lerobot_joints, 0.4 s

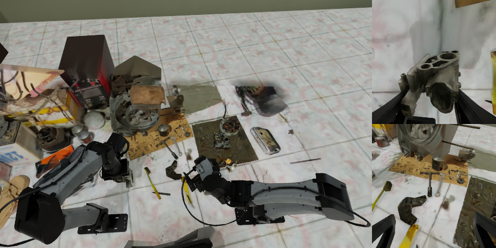R joints 76 58 25 3 38 16, 170 -67 144, 76 51 -40, 58 -81 7, 97. L joints -21 73 48 -64 -1 -31, 182 262 71, 2 1 -100, 16 -99 0, 56. Camera -151 -30 929, 57 -1 -82, -5 -100 -2
{"right_j1.pos": 76.5, "right_j2.pos": 58.3, "right_j3.pos": 24.8, "right_j4.pos": 2.8, "right_j5.pos": 38.4, "right_j6.pos": 16.1, "right_grip.pos": 99, "left_j1.pos": -21.2, "left_j2.pos": 73.2, "left_j3.pos": 47.8, "left_j4.pos": -63.8, "left_j5.pos": -0.9, "left_j6.pos": -30.6, "left_grip.pos": 57}

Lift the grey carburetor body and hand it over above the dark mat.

{"right_j1.pos": 76.5, "right_j2.pos": 58.3, "right_j3.pos": 24.8, "right_j4.pos": 2.8, "right_j5.pos": 38.4, "right_j6.pos": 16.1, "right_grip.pos": 100, "left_j1.pos": -27.7, "left_j2.pos": 79.1, "left_j3.pos": 47.8, "left_j4.pos": -59.4, "left_j5.pos": -0.1, "left_j6.pos": -37.8, "left_grip.pos": 16}
